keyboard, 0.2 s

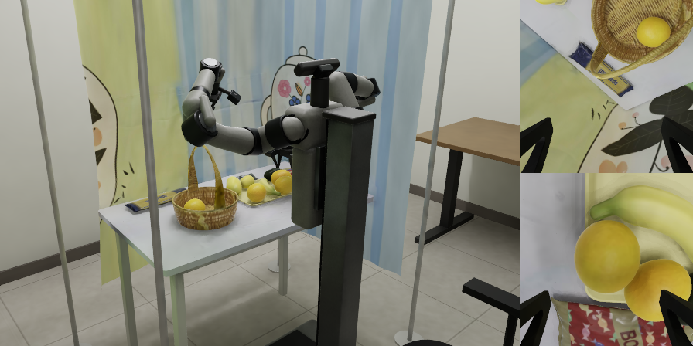R 109 702 1988, 0 100 0, -69 0 72, 89. L -192 413 1757, -20 94 27, -14 24 -96, 89. Camera 826, 0 34 94, 100 0 0

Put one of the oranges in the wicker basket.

R> a2 f7 w1 L> a2 r6 s1
